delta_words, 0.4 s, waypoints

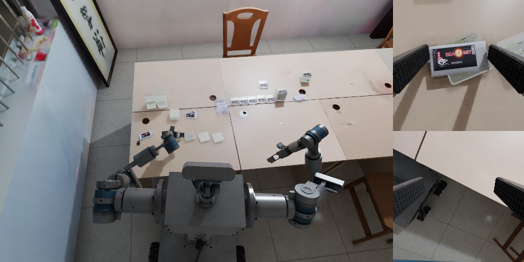R 467 1193 508, -3 97 22, 84 -9 53, 93. L -128 1368 740, 5 87 49, 100 -1 -7, 82. Camera 1388, 1 87 49, 100 -2 0

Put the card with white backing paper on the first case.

R left 2 up 2 away 2 tipaway 0 L right 2 tipaway 1 tipright 1 open 11
